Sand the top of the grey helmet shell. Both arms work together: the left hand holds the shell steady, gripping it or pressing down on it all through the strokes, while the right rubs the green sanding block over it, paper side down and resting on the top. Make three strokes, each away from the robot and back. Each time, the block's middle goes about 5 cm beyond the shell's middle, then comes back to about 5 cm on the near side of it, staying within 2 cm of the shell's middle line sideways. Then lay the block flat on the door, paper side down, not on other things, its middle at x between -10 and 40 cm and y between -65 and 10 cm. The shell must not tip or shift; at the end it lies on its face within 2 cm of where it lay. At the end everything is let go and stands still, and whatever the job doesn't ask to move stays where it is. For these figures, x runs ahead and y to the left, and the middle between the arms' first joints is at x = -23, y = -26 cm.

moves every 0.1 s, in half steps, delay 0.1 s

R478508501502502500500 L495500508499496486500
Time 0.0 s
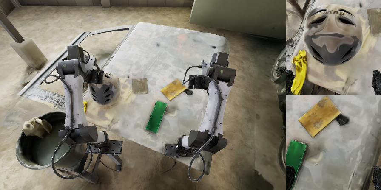C558 R573660365503589546600500493094 L435658372501587549600502495094

R454514503504504498500 L493498514500492472500
R420526501510508499500 L490496525499488450500
R406524496518516497500 L496486532503486432500
R406524490522524497500 L504480534503486420500
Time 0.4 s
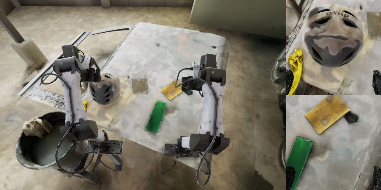C558 R560666364501590544600500499094 L430659375510587548599486504094

R414524492526532498500 L514480531504486414500
R422534491526536498500 L520478531504486410500
R429540487528538500500 L522476532504486408500
R435544480530540500500 L522472534506486406500
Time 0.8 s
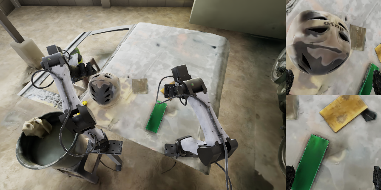C558 R542675360505587548600496497094 L426660381536578551586451516094

R442542474532540502500 L520470535506484406500
R448546468532540502500 L518468537506484406500
R454550463532540504500 L516472537504482404500
R463556457532538504500 L513478541504482404500
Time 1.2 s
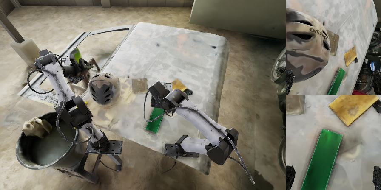C558 R528686351511583555599494490094 L426659387558559557558421523094

R465562452530538504500 L509482543504480404500
R471568448528536502500 L507482547506480406500
R476568444528536502500 L503480548508480406500
R489558451526532504500 L507480551511486431500
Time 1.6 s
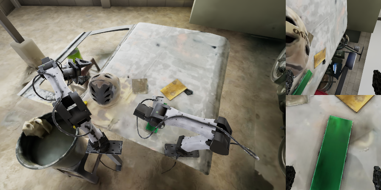C558 R519699340516578560598494481094 L426665394570533564514407533094

R499546458526530504500 L511468551517494457500
R511522481522526503500 L510446537523502480500
R518504495518518501500 L513448519521506489500
R526494506514514497500 L514454501516508493500
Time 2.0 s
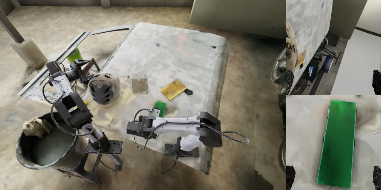C558 R516706334518575564596501472094 L425665401569520570496405531094

R528492508513508493500 L516462493512508495500
R528492508511506491500 L519468489510508495500
R526492508509504491500 L519472487510508497500
R524492506507502490500 L517476487508508497500
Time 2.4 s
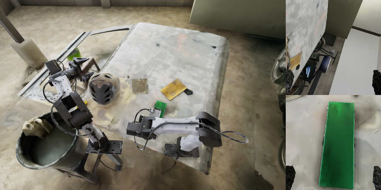C558 R516706335519573565595503469094 L425663401570517570495404528094

R520494503503502490500 L513484493506506498500
R516496501501500492500 L506496496
R510496499
R504498498
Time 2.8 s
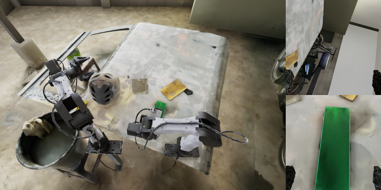C558 R518705335522571567595500468094 L427660400572514568495403525094

L500504500
hold
hold
hold
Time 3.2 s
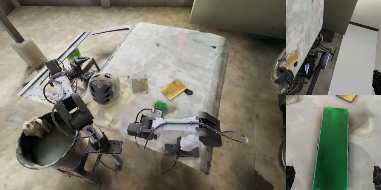C558 R519705335523571567595499468094 L427661400572514568495403526094

hold
R501524510512500497500
R503546520525500492500
R502574530537500488500
R487586537547500493500
R478580535550500501500
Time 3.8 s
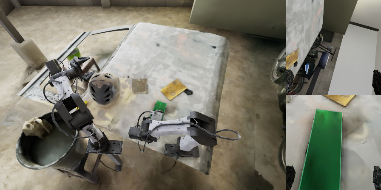C558 R524715338532559574594488468094 L427661400572514568495403526094

R470570530549500509500
R469556520537498516500
R473548514525498520500
R477544509515500521500
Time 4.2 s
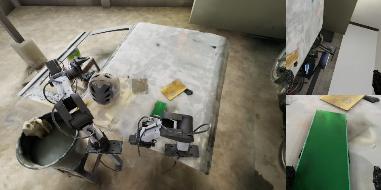C558 R523725341533544583594491468094 L427661400572514568495403526094

R480548505509500517500
R484540503507500513500
R488526501505500510500
R488514501505500510500
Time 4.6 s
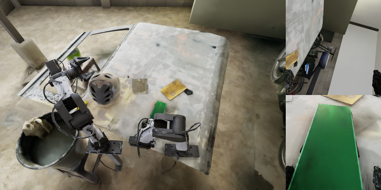C558 R522730341532543584594495467094 L427661400572514568495403526094

R490510501503500508500
R492510501504500506500
R494508502
R494508500
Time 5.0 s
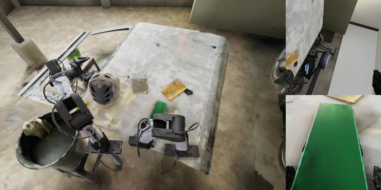C558 R521731341531543585594498467094 L427661400572514568495403526094

R496504500
hold
hold
hold
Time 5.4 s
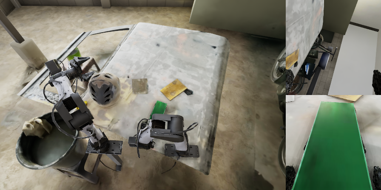C558 R520731341530543585594499467094 L427661400572514568495403526094

hold
R502500500500500498466
R502500500500500498466
R502500500500500498482
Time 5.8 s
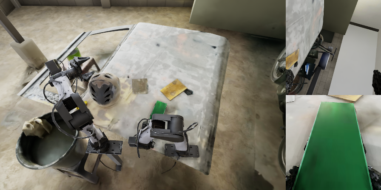C558 R520731342530542586594500467074 L427661400572514568495403526094

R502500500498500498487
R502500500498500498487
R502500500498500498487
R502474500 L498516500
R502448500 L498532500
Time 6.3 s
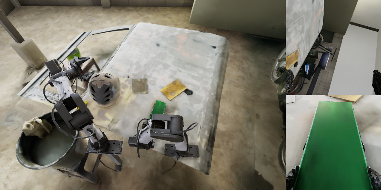C558 R520731342530542586594500467074 L427661400572514568495403526094

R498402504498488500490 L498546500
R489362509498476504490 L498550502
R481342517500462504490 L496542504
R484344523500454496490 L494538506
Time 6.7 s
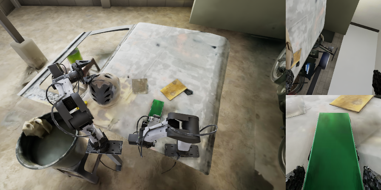C558 R517714342517545587596511475061 L428668399572514568494404527094

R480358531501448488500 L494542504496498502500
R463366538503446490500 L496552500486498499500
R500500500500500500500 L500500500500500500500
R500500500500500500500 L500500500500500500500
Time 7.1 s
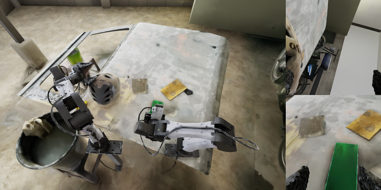C558 R517698346504544589599508492061 L428671399571516569496404526094

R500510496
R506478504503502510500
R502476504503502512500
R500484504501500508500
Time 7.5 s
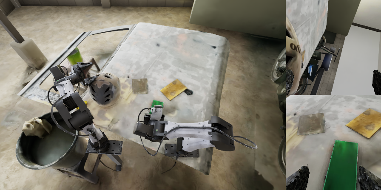C558 R517699345505545589599507491061 L427670399571516569496403526094

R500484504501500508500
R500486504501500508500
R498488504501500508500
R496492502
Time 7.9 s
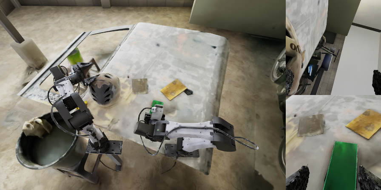C558 R518698346505544589599508491061 L427670399571516569496403526094

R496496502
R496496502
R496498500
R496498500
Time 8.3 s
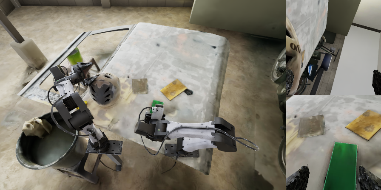C558 R518697346504544590599508491061 L427670399571516569496404526094

R496500500
R496500500
R494528494500508500533 L500490500
R495556490502516496533 L500478500
R495592484503528492518 L500464500500502498500
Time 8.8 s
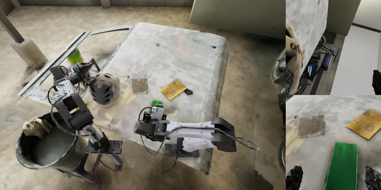C558 R517700346506545589599509488094 L427670399571516569496404526094

R497610482505534490500 L500450502
R503598486508532497500 L496438506500502496500
R501578492512528505500 L496438506
R502556496509518509500 L498454502498502494500
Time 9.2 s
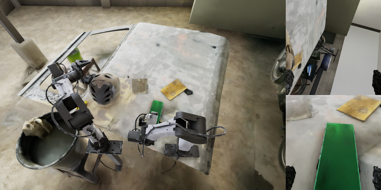C558 R517719343523544587597500474094 L427664400571515569496403525094

R498544498510510507500 L500472500496502494500
R496538500508504507500 L502484498496502494500
R496544500506502502500 L502484498498502496500
R500532498 L502484498
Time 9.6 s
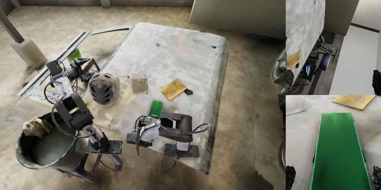C558 R515726343525543587595505470094 L426663400571515569495404526094

R506520498 L502484498
R508514497 L500486498
R508514497 L500490500
R508514497 L500496500
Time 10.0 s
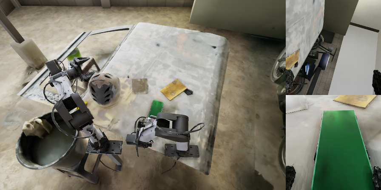C558 R515727343525542587596504471094 L427661400571515568495404526094

R508514497
R508514497
R508514497
R508514497
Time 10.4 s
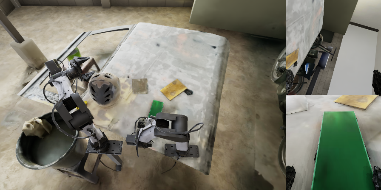C558 R515727344525540588596504471094 L427661400572514568494404526094

R508514497
R508514497
R508496497
R508478495
R508468495
R510456495
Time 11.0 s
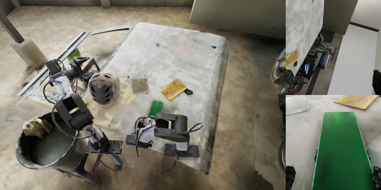C558 R515726343524540588595507471094 L427661400572514568494404526094

R512462495496502496500
R512472495495500492500
R512482495495500490500
R510484497495500490500
